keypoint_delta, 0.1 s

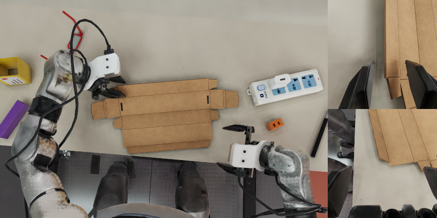R 146 805 65, -69 67 25, 12 -24 96, 82. L -104 808 210, 68 73 -10, 8 -21 -97, 36. Camera 852, 0 98 19, 100 0 0

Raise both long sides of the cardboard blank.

R500500500500500500500500500 L501504499498501500497502500
